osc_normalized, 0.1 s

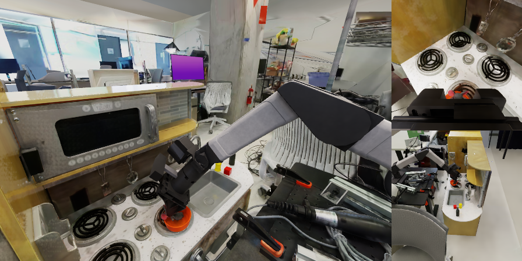R 550 198 60, 41 51 -76, 77 -63 -1, 20. Camera 228 402 481, 67 -64 -36, -69 -73 2

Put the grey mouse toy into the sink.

[0.003, -0.006, 0.096, 0.004, -0.005, -0.003, 0.62]
